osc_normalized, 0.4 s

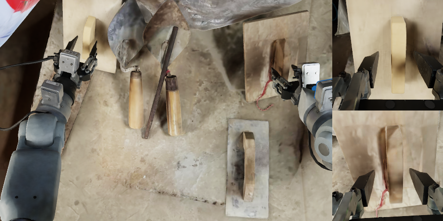R 579 -197 137, 77 23 -60, 23 -97 -7, 53. L 632 302 123, 94 -17 -30, -19 -98 -5, 50. Camera 98 65 1189, 32 2 -95, 6 -100 0

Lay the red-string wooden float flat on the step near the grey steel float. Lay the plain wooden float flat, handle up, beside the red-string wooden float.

[0.061, 0.012, -0.047, 0.000, 0.000, 0.004, 0.06, 0.065, -0.022, -0.021, -0.001, -0.001, 0.000, 0.02]
